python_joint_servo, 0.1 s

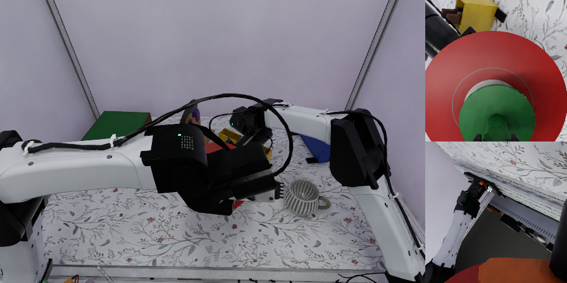R joints 38 134 119 -73 -67 51, 266 7 163, -58 73 -36, -46 -66 -59, 20. L joints -83 111 112 -72 -42 22, 168 -10 251, 68 -16 -71, -71 6 -70, 21. Camera -166 -6 654, 76 3 -65, 3 -100 -2
right.servo_j([0.671, 2.345, 2.069, -1.273, -1.174, 0.884])
right.gripper.move(0.020)
left.servo_j([-1.452, 1.941, 1.959, -1.248, -0.737, 0.382])
left.gripper.move(0.021)

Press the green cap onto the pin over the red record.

right.gripper.move(0.000)
left.servo_j([-1.446, 1.918, 1.928, -1.209, -0.736, 0.405])
left.gripper.move(0.000)
